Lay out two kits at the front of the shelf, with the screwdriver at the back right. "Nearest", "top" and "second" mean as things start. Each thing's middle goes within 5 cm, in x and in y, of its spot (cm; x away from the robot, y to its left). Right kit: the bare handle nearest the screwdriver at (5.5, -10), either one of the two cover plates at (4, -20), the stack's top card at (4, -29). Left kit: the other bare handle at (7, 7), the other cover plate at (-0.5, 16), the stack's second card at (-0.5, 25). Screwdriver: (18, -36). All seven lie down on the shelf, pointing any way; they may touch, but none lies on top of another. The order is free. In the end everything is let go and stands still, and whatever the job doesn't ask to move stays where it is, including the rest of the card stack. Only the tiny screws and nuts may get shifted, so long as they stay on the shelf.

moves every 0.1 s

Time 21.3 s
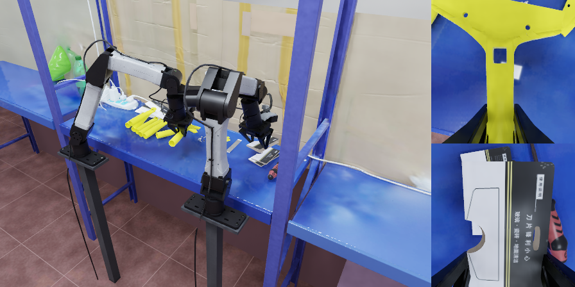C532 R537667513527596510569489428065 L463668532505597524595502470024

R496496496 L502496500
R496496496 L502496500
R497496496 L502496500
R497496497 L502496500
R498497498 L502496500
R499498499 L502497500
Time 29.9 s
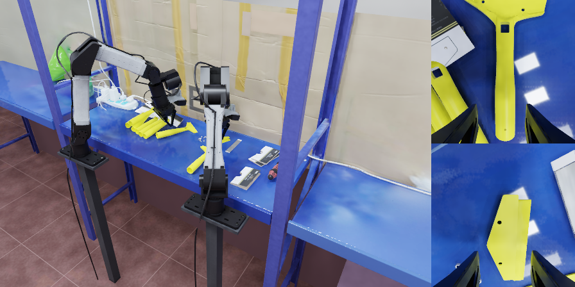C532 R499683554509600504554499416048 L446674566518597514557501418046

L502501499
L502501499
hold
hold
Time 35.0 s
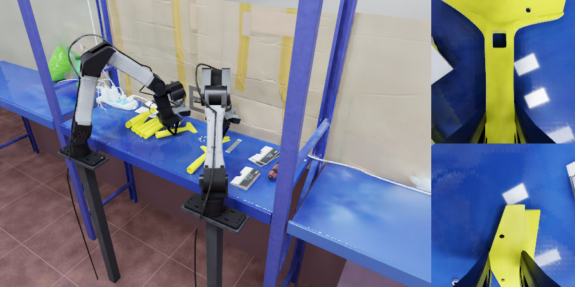C532 R499687555506600501553498415029 L450687568518598512556500417026

R498454492 L506454491
R499443483 L504446487
R500436476503500500500 L501443482
R501441473504500500500 L497451478
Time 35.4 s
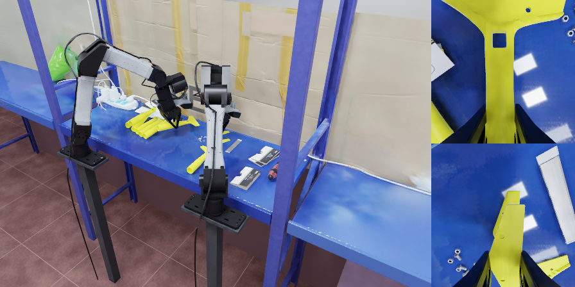C532 R499676551506600502553499415029 L453676564520597512555499417026

R502454471 L495460479
R502474476 L494473487
R501485485 L494480495501497500500
R500488492 L496483500502497499500
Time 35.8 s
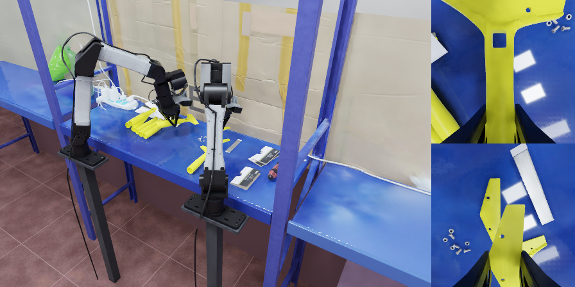C532 R499670546506600502553498415029 L452672559517598510555499417026

R500487495 L498483501502498498500
R500487495 L499482502503498497500
R500487496 L500482502503498497500
R500487496 L500482501503498497500
R500487496 L500483501503498497500
R500487496 L500483501503498497500
R500487496 L500483501502498497500
R500488497 L500483501502498497500
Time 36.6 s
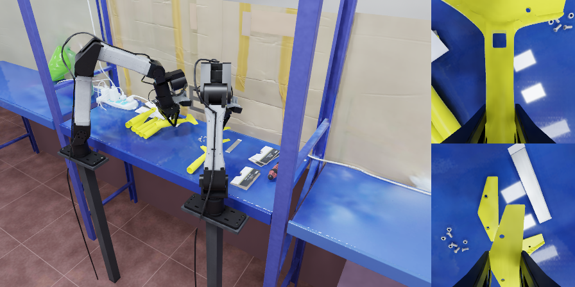C532 R499669545506600501553498415029 L451672559517598511556499417026

R500489498 L500483501502499497500
R500494499 L500483501502499497500
R500498499 L500483501502499497500
L500483501502499497500
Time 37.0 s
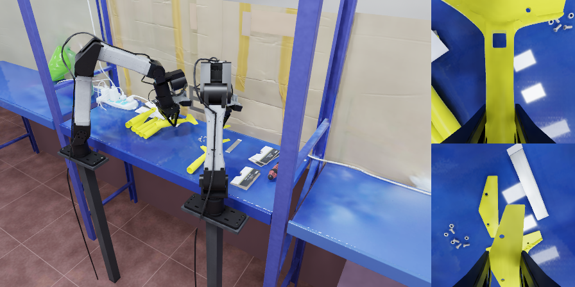C532 R499667545506600503553499415029 L451671559517598511556499417026

L500483501502499497500
L501484501502499497500
L501489501502499498500
L501495501
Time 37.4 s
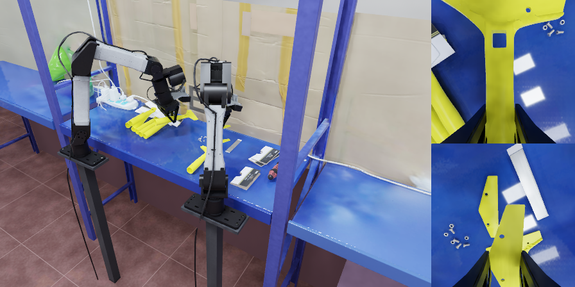C532 R499667545506600503553499415029 L451667560520597512556499417026

hold
hold
hold
hold
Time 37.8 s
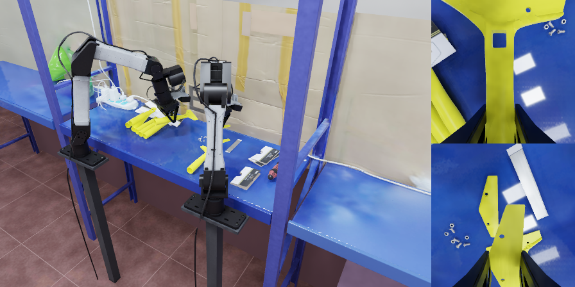C532 R499667545506600503553499415029 L451667560519597512556499417026

hold
hold
hold
R501500489500497499500 L499501492500496500500
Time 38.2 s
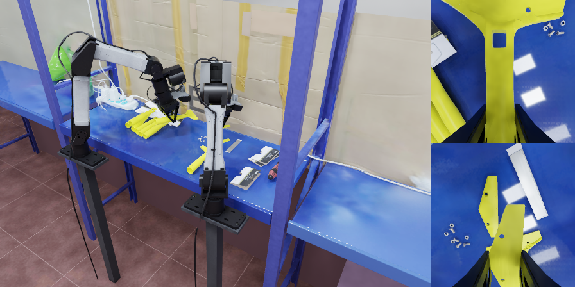C532 R499667544506600503554499416029 L451667560520597513557500418026

R502500477500494499500 L499501484500492500500
R504499463500489500500 L497502474500487500500
R506496459502486500500 L494503469500484501500
R508497450503482500500 L490510465499479501500
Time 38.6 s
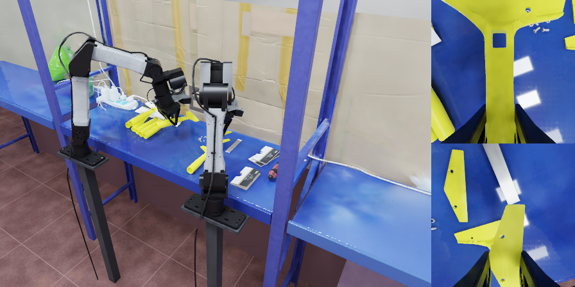C532 R501667529505600500561497421029 L453666551519597515564499423026

R507499444504479500500 L488517464499475502500
R507508441503476500500 L487530471499472502500
R507515443503475500500 L489538479500471502500
R505532462503476500500 L491544491501476501500
